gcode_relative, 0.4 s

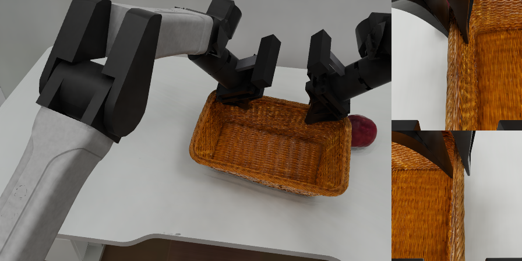R 517 -169 90, 22 62 -75, 97 -18 13, 13. L 550 -32 93, 19 -70 -69, -89 17 -42, 20. Camera -41 38 572, 71 4 -70, 9 -99 4

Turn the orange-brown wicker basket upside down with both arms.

T1 G91 G1 X-7.1 Y36.8 Z36.5 A-2.4 B-12.9 C1.4 S0.0
T2 G91 G1 X-12.8 Y35.5 Z37.5 A-0.7 B-3.6 C1.2 S0.0
